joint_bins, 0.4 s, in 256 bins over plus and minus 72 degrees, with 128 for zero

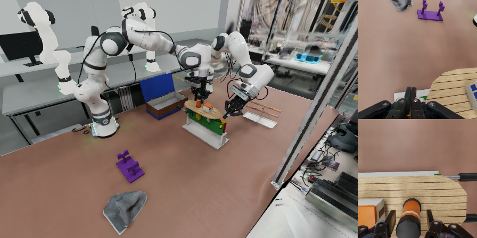R joints 39 21 17 -95 -8 115 145, 386 5 243, 0 0 -100, -100 -7 0, 50. L joints -23 45 -12 -70 -38 118 78, 601 9 224, -22 -63 -74, -97 9 21, 0. Camera 1050 -716 775, -63 52 -58, 64 77 0

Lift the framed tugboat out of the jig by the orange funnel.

128 128 128 128 128 128 128 54 128 128 128 128 128 128 128 0
